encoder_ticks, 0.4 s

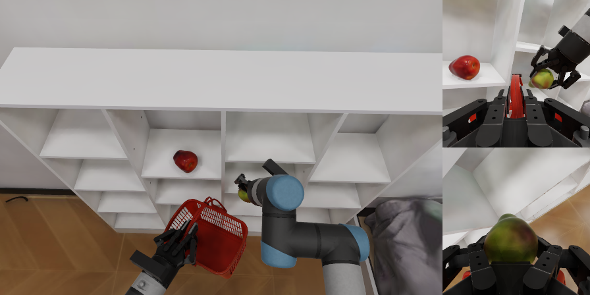R joints -182 -100 101 -114 -78 37, 514 -83 155, 39 19 -90, -53 -76 -39, 51. L joints -244 -130 148 -189 -55 -17, 385 85 203, 87 -48 -12, -45 -87 20, 14. Camera 155 -7 971, 54 1 -84, 2 -100 0
-27,916,3193,754,1163,2474,51,-728,564,3729,-98,1423,1855,14

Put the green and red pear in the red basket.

30,905,3073,1022,1183,2755,11,-728,564,3729,-98,1423,1855,0
